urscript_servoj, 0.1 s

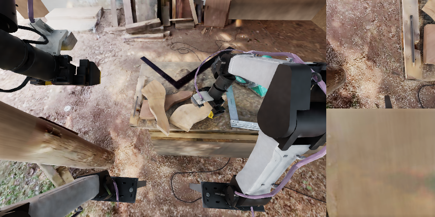R joints 4 118 89 -69 -14 -113, 352 -167 52, -15 23 -96, 90 44 -3, 93. L joints 13 76 98 -83 7 10, 274 270 309, 48 -1 -88, 1 -100 2, 94. Camera 40 9 545, 52 5 -85, 5 -100 -3
servoj([0.0698, 2.0558, 1.5527, -1.2011, -0.2403, -1.9736]) # right
rq_move(3) # right
servoj([0.2240, 1.3331, 1.7108, -1.4532, 0.1211, 0.1785]) # left
rq_move(0) # left

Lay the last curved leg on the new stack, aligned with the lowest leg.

servoj([0.0675, 2.0651, 1.5073, -1.1256, -0.2394, -1.9778]) # right
rq_move(1) # right
